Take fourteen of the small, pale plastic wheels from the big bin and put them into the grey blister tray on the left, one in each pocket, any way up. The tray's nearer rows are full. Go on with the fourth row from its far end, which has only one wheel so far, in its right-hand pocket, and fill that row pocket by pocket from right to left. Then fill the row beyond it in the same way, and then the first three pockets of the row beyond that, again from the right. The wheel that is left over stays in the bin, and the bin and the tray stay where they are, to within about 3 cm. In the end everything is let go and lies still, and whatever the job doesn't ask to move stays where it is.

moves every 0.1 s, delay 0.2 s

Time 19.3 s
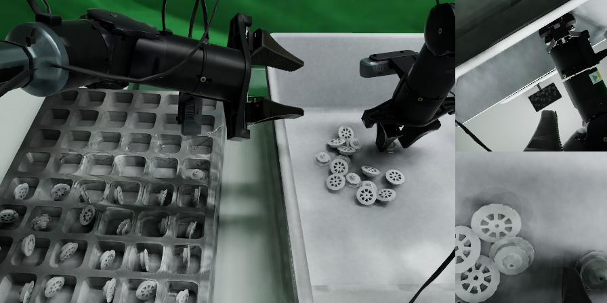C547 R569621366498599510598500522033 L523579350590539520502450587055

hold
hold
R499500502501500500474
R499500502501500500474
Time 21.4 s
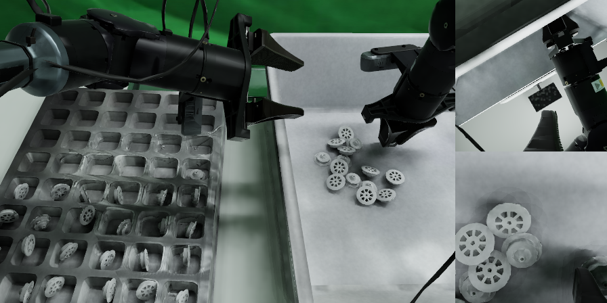C547 R567616365493599513597504522019 L523579350590539520502450587055

R481467485505498520490
R476465483506497524490
R474464483507498525490
R472465483507498525490
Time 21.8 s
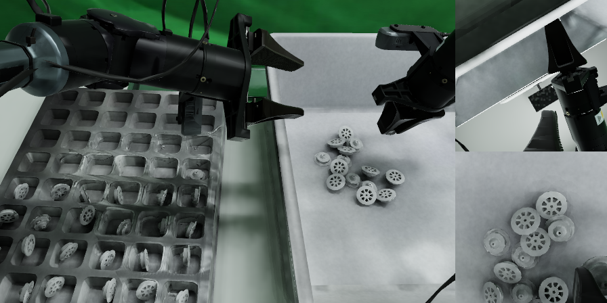C547 R562605361474595518595522524019 L523579350590539520502450587055

R471467483507498525490
R469467483508499525490
R468466483508499525490
R467466484509499524490
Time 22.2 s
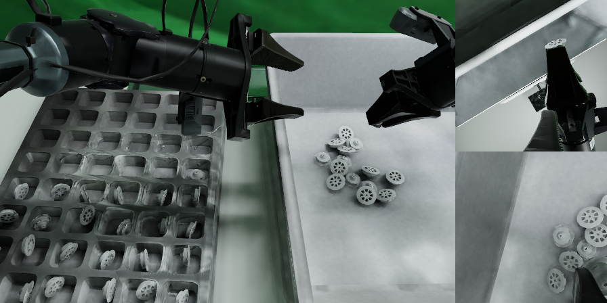C547 R553596356449583523585544528019 L523579350590539520502450587055

R468468487509500521490
R473472490508500517490
R476476493507499513490
R478480495506498511490
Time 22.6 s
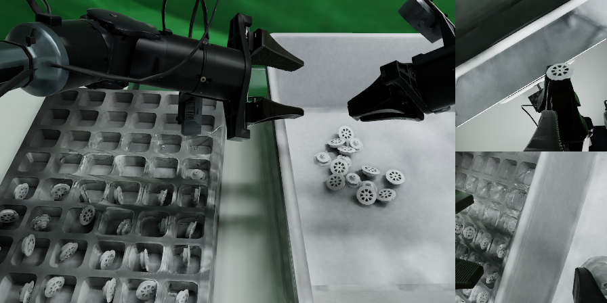C547 R543588351431567529572561532019 L523579350590539520502450587055

R481483496505498509490
R485486496504499507490
R488487496503499506490
R492489496503499504490
